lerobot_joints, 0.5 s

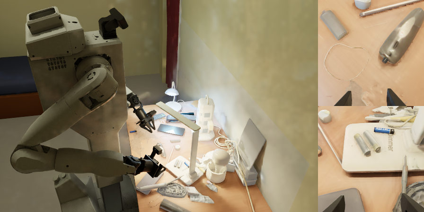R joints 59 -1 -23 133 -1 -17 35, 229 -310 114, 78 25 -58, 31 -95 0, 54. L joints 0 49 -54 -127 30 42 -7, 307 14 80, 39 -56 -73, -83 -56 -1, 33. Camera -140 -1201 1141, 31 77 -56, 93 -37 0
{"right_j1.pos": 58.6, "right_j2.pos": -1.3, "right_j3.pos": -23.3, "right_j4.pos": 133.3, "right_j5.pos": -0.9, "right_j6.pos": -17.5, "right_j7.pos": 35.1, "right_grip.pos": 60, "left_j1.pos": -0.2, "left_j2.pos": 48.8, "left_j3.pos": -54.1, "left_j4.pos": -126.9, "left_j5.pos": 30.5, "left_j6.pos": 41.7, "left_j7.pos": -7.5, "left_grip.pos": 37}

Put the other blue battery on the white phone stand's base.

{"right_j1.pos": 58.6, "right_j2.pos": -1.3, "right_j3.pos": -23.3, "right_j4.pos": 133.3, "right_j5.pos": -0.9, "right_j6.pos": -17.5, "right_j7.pos": 35.1, "right_grip.pos": 60, "left_j1.pos": -26.3, "left_j2.pos": 55.0, "left_j3.pos": -45.8, "left_j4.pos": -133.8, "left_j5.pos": 36.8, "left_j6.pos": 25.9, "left_j7.pos": -34.9, "left_grip.pos": 38}
